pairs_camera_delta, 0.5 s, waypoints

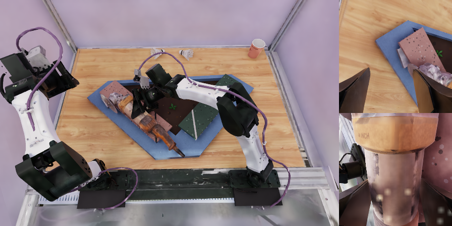R -135 3 829, -80 41 44, 43 -13 89, 65. L -388 -111 734, -2 -39 92, 93 -35 -13, 62. Camera 838, 0 -46 -89

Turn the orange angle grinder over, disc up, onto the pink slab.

R: position x=+5 y=+12 z=+8 rotation rx=-1.1 ry=+1.0 rz=-1.3 grip=-40 | L: position x=+0 y=+0 z=+0 rotation rx=+0.1 ry=+0.0 rz=+0.1 grip=-1
